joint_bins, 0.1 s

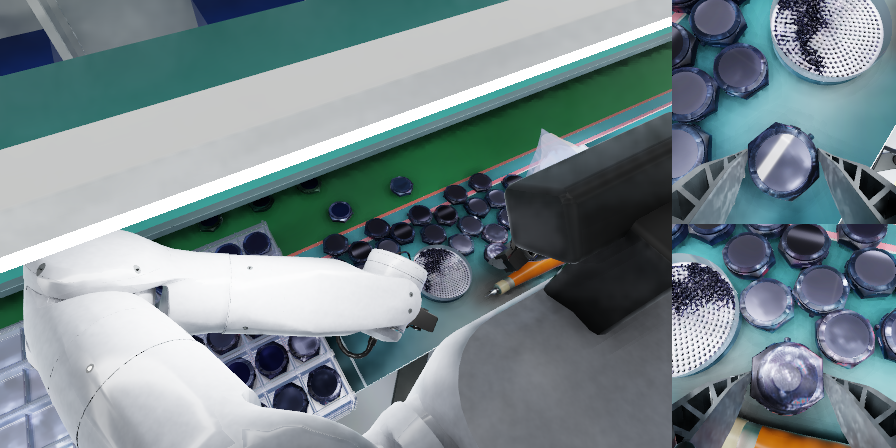R joints 24 33 -66 -128 57 41 -8, 235 -317 38, 40 11 -91, 25 -97 0, 54. L joints 15 -67 30 -121 -113 23 53, 224 -58 39, 19 -30 -93, -81 -58 2, 54. Camera 21 171 727, 51 -27 -82, -46 -89 0

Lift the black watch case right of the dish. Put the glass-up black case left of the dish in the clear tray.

126 128 131 127 128 128 128 43 124 132 127 125 128 131 124 39
